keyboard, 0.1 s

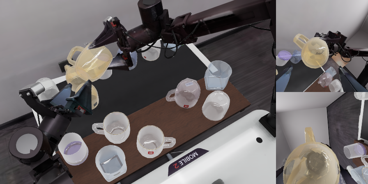R -104 489 434, -89 16 -43, 20 98 -5, 75. L -147 489 338, 36 -9 93, 69 -64 -34, 87. Camera 785, 0 83 55, 100 0 0

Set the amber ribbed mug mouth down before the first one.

R> r1 x41
